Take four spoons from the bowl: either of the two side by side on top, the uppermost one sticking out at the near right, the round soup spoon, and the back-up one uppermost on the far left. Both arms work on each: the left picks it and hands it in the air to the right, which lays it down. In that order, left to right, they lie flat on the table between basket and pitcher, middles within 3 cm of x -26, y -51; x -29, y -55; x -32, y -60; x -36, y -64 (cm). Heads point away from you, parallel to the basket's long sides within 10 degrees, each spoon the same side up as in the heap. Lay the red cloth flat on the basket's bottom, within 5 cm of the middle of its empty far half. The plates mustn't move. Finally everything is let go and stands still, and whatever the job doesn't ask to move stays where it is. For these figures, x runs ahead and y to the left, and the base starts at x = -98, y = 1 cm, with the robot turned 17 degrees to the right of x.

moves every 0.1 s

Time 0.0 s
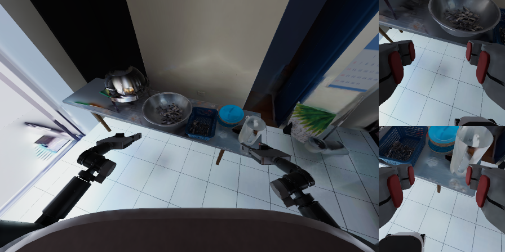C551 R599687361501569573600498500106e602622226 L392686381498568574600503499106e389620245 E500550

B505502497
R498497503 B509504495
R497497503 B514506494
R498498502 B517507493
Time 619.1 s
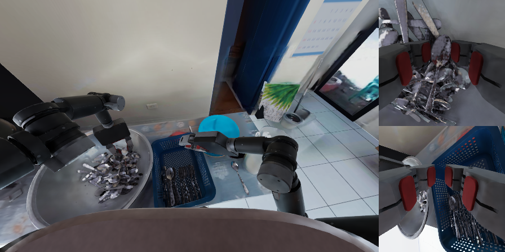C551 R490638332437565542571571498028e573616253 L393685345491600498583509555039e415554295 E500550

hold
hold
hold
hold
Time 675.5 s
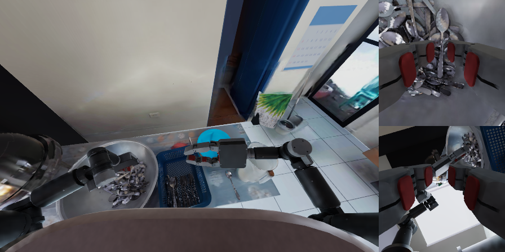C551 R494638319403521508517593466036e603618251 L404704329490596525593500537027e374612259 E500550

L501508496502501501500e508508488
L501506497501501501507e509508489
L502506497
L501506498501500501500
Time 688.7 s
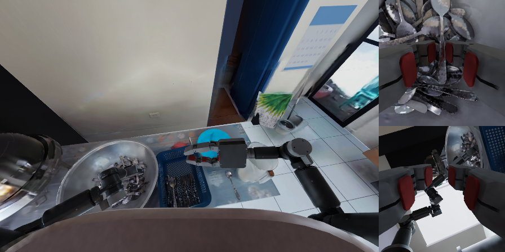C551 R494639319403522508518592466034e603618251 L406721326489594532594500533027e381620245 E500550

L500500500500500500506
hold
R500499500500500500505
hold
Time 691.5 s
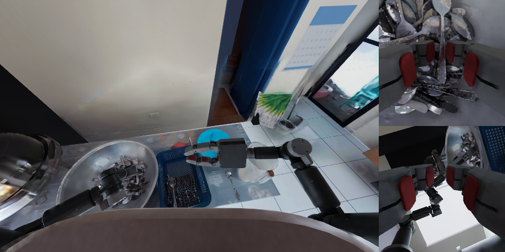C551 R494639319403522508518592466034e603618251 L406721326488594532594500533028e381620245 E500550

R500499500500500500506
hold
hold
hold
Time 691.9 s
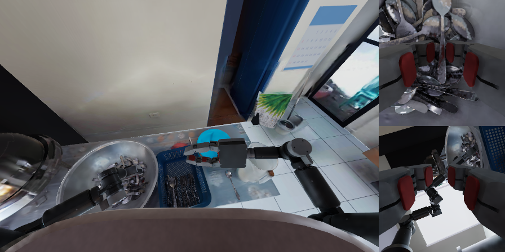C551 R494639319403522508518592466036e603618251 L406721326488594532594500533028e381620245 E500550

L500499500500500500496
hold
L501500501500500500496
L501501501
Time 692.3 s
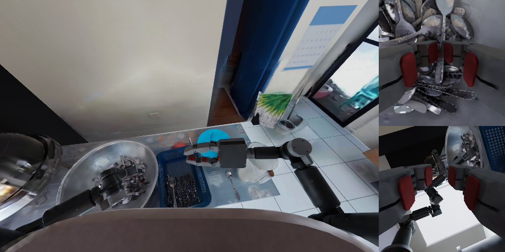C551 R494639319403522508518592466035e603618251 L406722326488594532594500534018e381620245 E500550

L500502500500500500496
L500502500500500500494
R500500500500500500505 L500501500500500500507
L501501500
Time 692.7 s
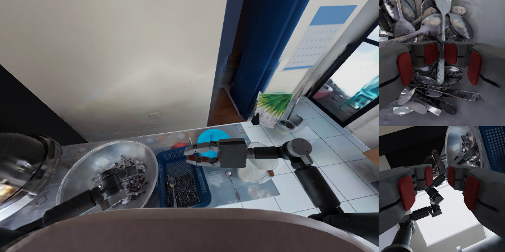C551 R494639319403522508518592466032e603618251 L406722325488594532594500533006e381620245 E500550

L501501500500500500506
R500499500500500500505 L500500500500500500505
L500499500500500500506
L500499500500500500506
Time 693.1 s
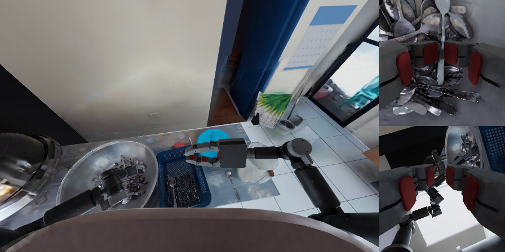C551 R494639319403522508518592466032e603618251 L406723325488594532594500534004e381620245 E500550

L500500500500500500507
L500500500500500500507
L500499500500500500506
L500499501500500500506
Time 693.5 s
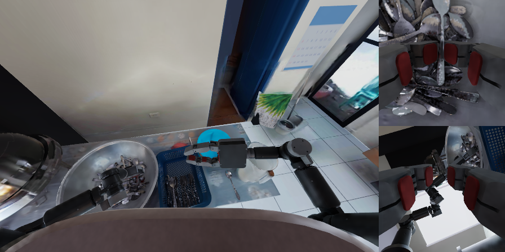C551 R494639319403522508518592466035e603618251 L406723326488594532594500534003e381620245 E500550

L501500500500500500506
L500499500500500500507
L500499500500500500506
R500499500500500500505 L500500500500500500507
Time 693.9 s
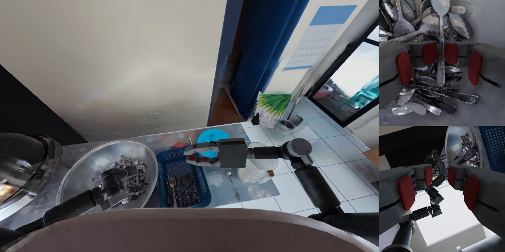C551 R494639319403522508518592466037e603618251 L406723326488594532594500534008e381620245 E500550

L500500500500500500505
L500499500500500500507
R500500500500500500506
L500500500500500500507
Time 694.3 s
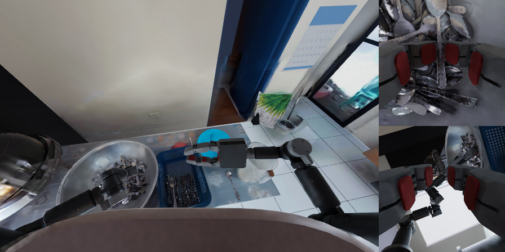C551 R494639319403522508518592466032e603618251 L406723326488594532594500534005e381620245 E500550

hold
R500499500500500500506 L500499500500500500507
hold
L500500500500500500507
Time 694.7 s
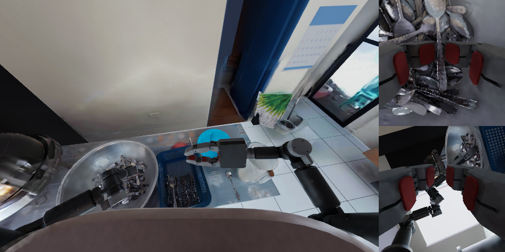C551 R494639319403522508518592466029e603618251 L406723326488594532594500534007e381620245 E500550

hold
L500499500500500500507
hold
L500500500500500500507
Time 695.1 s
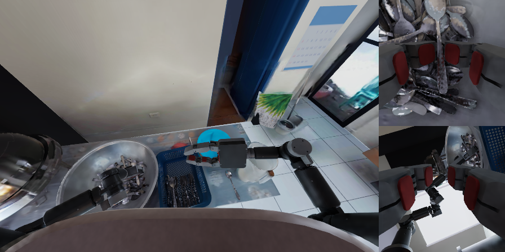C551 R494639319403522508518592466036e603618251 L406723326488594532594500534006e381620245 E500550

hold
L500499500500500500507
hold
R500500500500500500505 L500500500500500500507
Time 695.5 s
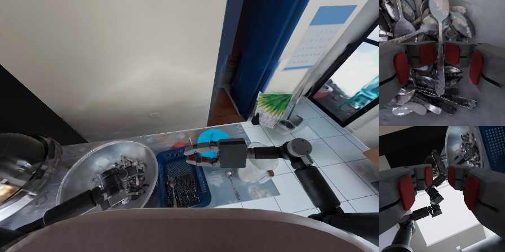C551 R494639319403522508518592466034e603618251 L406723326488594532594500534006e381620245 E500550

hold
L500499500500500500507
hold
L500500500500500500507
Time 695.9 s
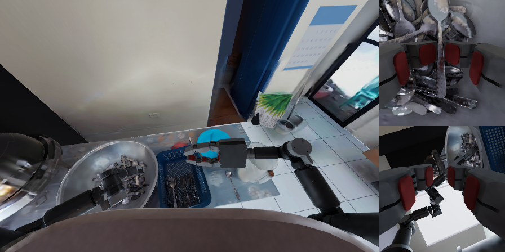C551 R494639319403522508518592466032e603618251 L406723326488594532594500534005e381620245 E500550

hold
R500499500500500500507 L500499500500500500507
L500499500500500500505
L500500500500500500506
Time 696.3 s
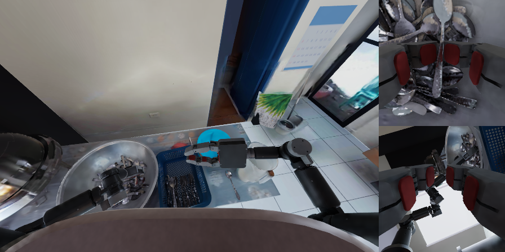C551 R494639319403522508518592466029e603618251 L406723326488594532594500534002e381620245 E500550

R500500500500500500506 L500500500500500500506
L500499500500500500507
L500499500500500500507
L500500500500500500505
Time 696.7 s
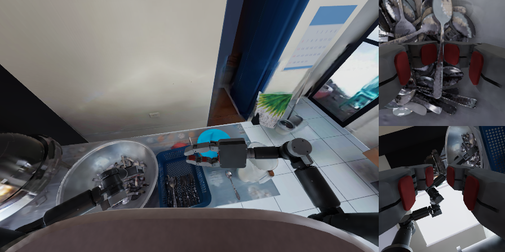C551 R494639319403522508518592466035e603618251 L406723326488594532594500534005e381620245 E500550

R500499500500500500505 L501500500500500500506
L500499500500500500507
L500499500500500500506
R500500500500500500505 L500500500500500500506
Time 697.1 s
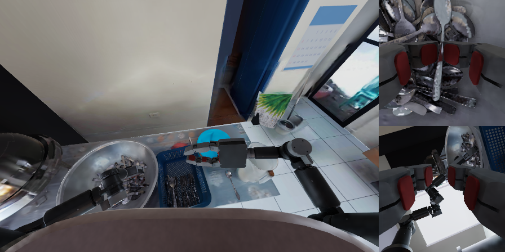C551 R494639319403522508518592466036e603618251 L406723326488594532594500534004e381620245 E500550

L500500500500500500507
L500499500500500500505
L500499500500500500507
hold
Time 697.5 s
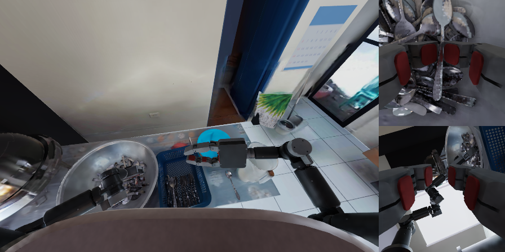C551 R494639319403522508518592466037e603618251 L406723326488594532594500534002e381620245 E500550

L500500500500500500507
L500499500500500500505
R500499500500500500505 L500499500500500500507
hold
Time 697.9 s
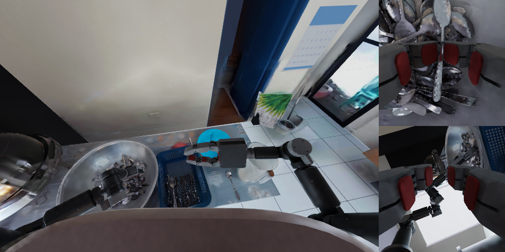C551 R494639319403522508518592466032e603618251 L406722326488594532594500534005e381620245 E500550

L500500500500500500507
R500500500500500500505
L500499500500500500507
hold
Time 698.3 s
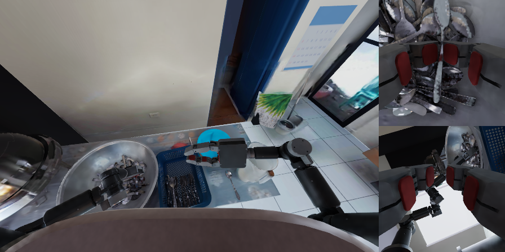C551 R494639319403522508518592466032e603618251 L406722326488594532594500534005e381620245 E500550

L500500500500500500507
hold
L500499500500500500507
L500499500500500500506
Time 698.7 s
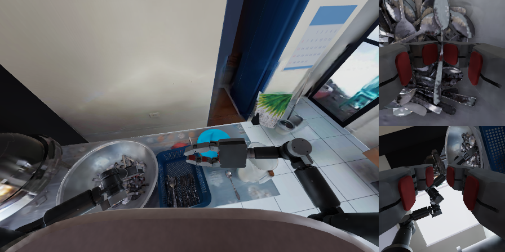C551 R494639319403522508518592466034e603618251 L406722326488594532594500534005e381620245 E500550

R500499500500500500505 L500500500500500500507
hold
L500499500500500500507
R500500500500500500505 L500499500500500500505
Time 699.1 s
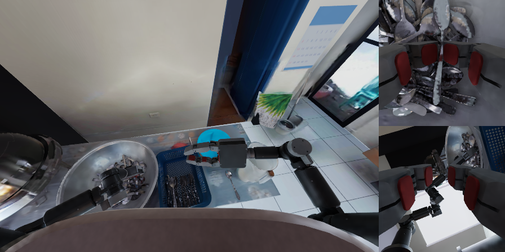C551 R494639319403522508518592466036e603618251 L406722326488594532594500534002e381620245 E500550

L500500500500500500507
L500500500500500500505
L500499500500500500506
L500499500500500500507
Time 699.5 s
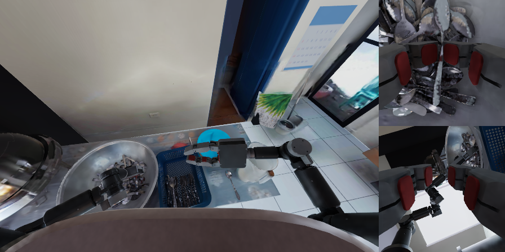C551 R494639319403522508518592466034e603618251 L406722326488594532594500534005e381620245 E500550

L500500500500500500507
L500500500500500500505
L500499500500500500505
L500499500500500500505
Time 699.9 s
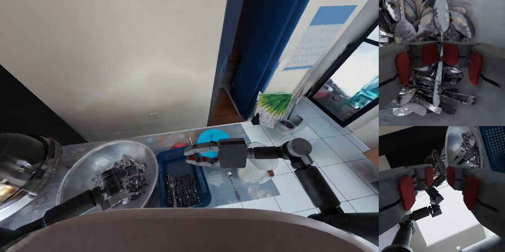C551 R494639319403522508518592466032e603618251 L406722326488594532594500534005e381620245 E500550

L500500500500500500507
hold
L500499500500500500507
L500500500
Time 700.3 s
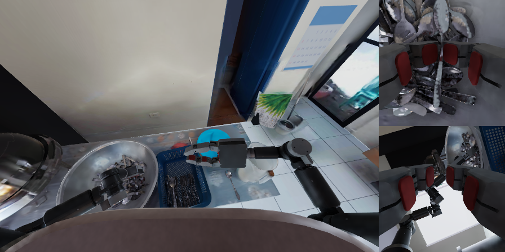C551 R494639319403522508518592466030e603618251 L406722326488594532594500534002e381620245 E500550

R500499500500500500506 L500501500500500500507
L500502500500500500505
L500502500500500500507
R500499500500500500507 L501501500
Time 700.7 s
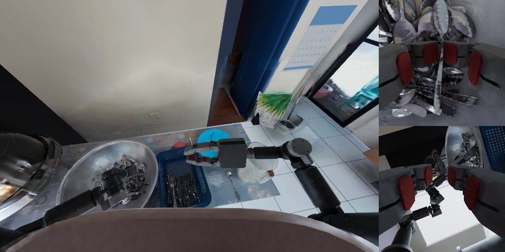C551 R494639319403522508518592466036e603618251 L406723326488594532594500534005e382620245 E500550

L500502500500500500506
L500502500500500500505
R500500500500500500505 L500502500500500500507
hold
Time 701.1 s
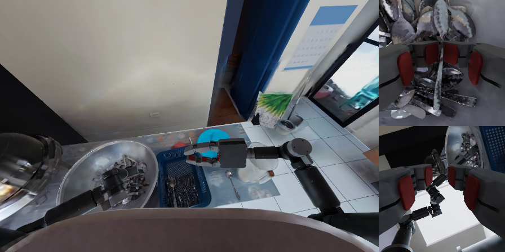C551 R494639319403522508518592466034e603618251 L406724326488594533594500534004e382620245 E500550

hold
L500500500500500500505
L500500500500500500505
L500499500500500500505
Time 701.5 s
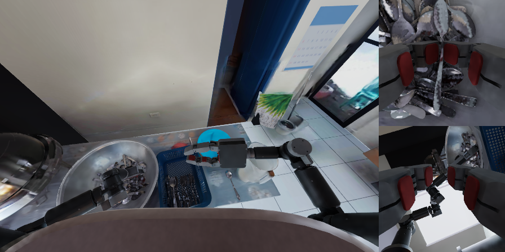C551 R494639319403522508518592466032e603618251 L407724326488594533594500533005e382620245 E500550

L500498499
R500499500500500500505 L500498499
L500499500500500500505
L500500500500500500506
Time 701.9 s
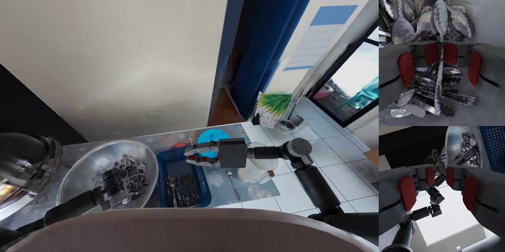C551 R494639319403522508518592466032e603618251 L407723326489594533594500534005e382620245 E500550

L500500500500500500505
L500499500500500500505
L500500500500500500507
L500500500500500500506
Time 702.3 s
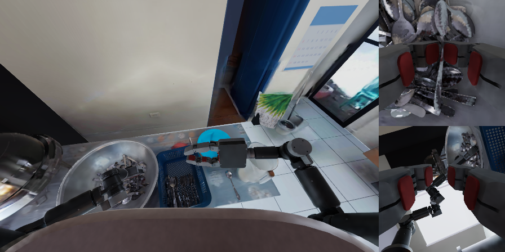C551 R494639319403522508518592466036e603618251 L407723326489594533594500534005e382620244 E500550

L500499500500500500506
L500499500500500500506
L500500500500500500506
L500500500500500500506
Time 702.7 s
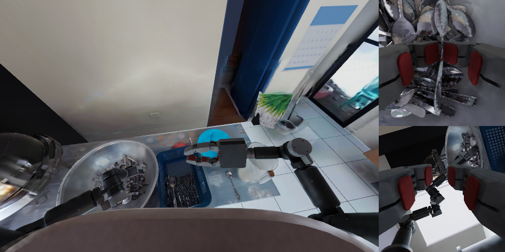C551 R494639319403522508518592466036e603618251 L407723326488594533594500534004e382620244 E500550

L500499500500500500505
L501500500500500500505
R500500500500500500506 L500500500500500500506
L500499500500500500507
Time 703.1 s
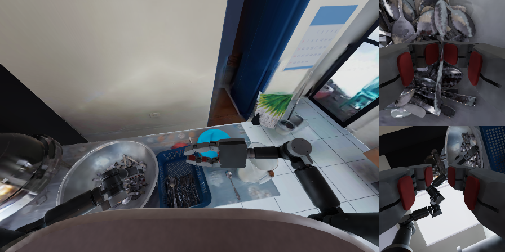C551 R494639319403522508518592466036e603618251 L407723326488594533594500534004e382620244 E500550

L500499500500500500507
L500500500500500500506
L500500500500500500505
hold
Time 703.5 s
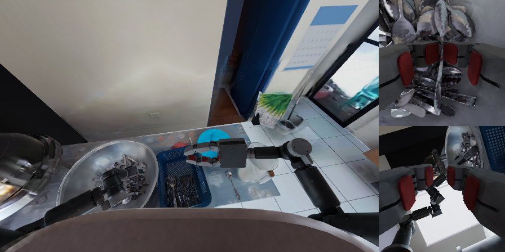C551 R494639319403522508518592466033e603618251 L407723326488594533594500534005e382620244 E500550

L500499500500500500505
R501499500500500500505 L500500500500500500506
L500500500500500500507
L500499500500500500506
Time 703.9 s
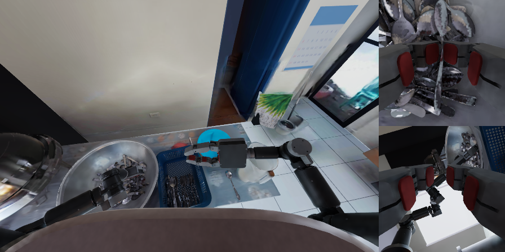C551 R494639319403522508518592466032e603618251 L407723326488594533594500534005e382620244 E500550

L500499500500500500505
L500500500500500500505
L500500500500500500505
L500499500500500500506
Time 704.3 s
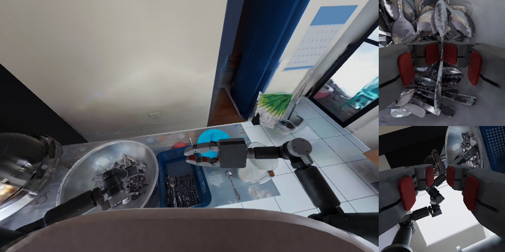C551 R494639319403522508518592466034e603618251 L407723326488594533594500534005e382620244 E500550

R500500500500500500506 L500499500500500500505
hold
L500500500500500500507
R500499500500500500506 L500500500500500500507
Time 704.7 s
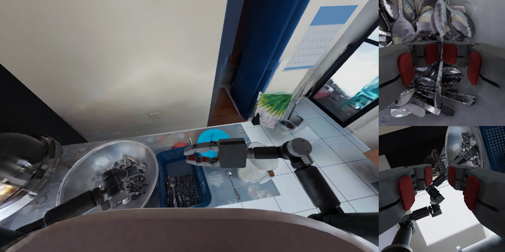C551 R494639319403522508518592466036e603618252 L407723326489594533594500534005e382620244 E500550

L500499500500500500505
L500499500500500500507
L500500500500500500505
L500500500500500500505
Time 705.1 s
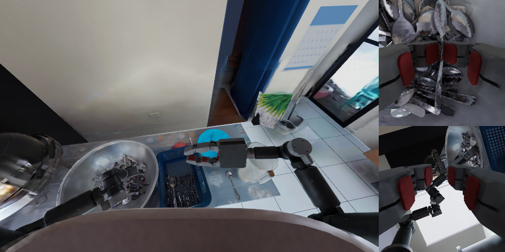C551 R494639319403522508518592466035e603618252 L407723326489594533594500534006e382620244 E500550

L500499500500500500505
L500500500500500500506
R500500500500500500507 L500500500500500500507
hold
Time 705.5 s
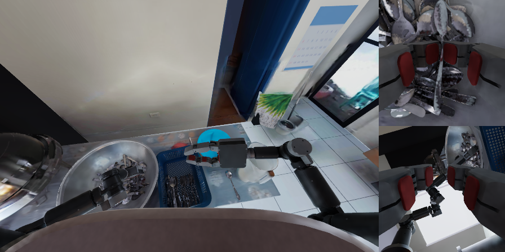C551 R494639319403522508518592466032e603618252 L407723326489594533594500534005e382620244 E500550

L500499500500500500506
R500500500500500500505 L500499500500500500505
L501499501500500500507
L500500500500500500507
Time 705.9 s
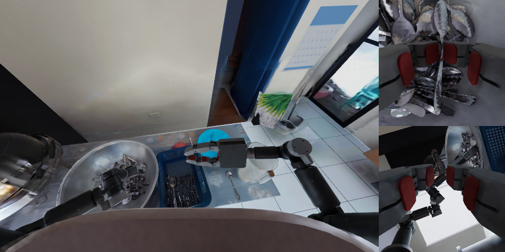C551 R494639319403522508518592466032e603618252 L407723326489594533594500534006e382620244 E500550

hold
L500500500500500500507
L500499500500500500505
L500499500500500500505
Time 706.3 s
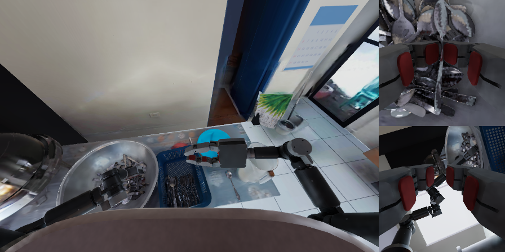C551 R494639319403522508518592466033e603618252 L407723326488594532594500534005e382620244 E500550

R500499500500500500507 L500500501500500500506
L500500500500500500507
L500499500500500500507
R500500500500500500506
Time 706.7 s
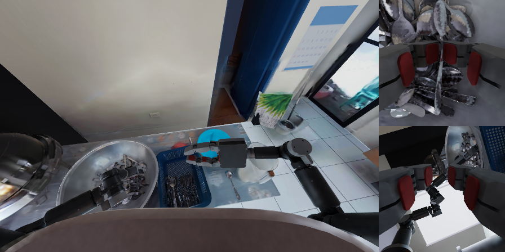C551 R494639319403522508518592466036e603618252 L407723326489594533594500534005e382620244 E500550

L501500500500500500506
L500500500500500500506
L500499500500500500506
L500499500500500500507
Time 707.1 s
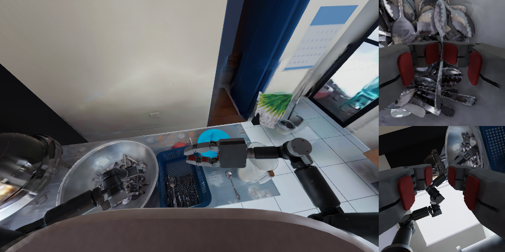C551 R494639319403522508518592466034e603618252 L407723326489594533594500534005e382620244 E500550

hold
L500500500500500500507
L501500500500500500505
L500499500500500500506
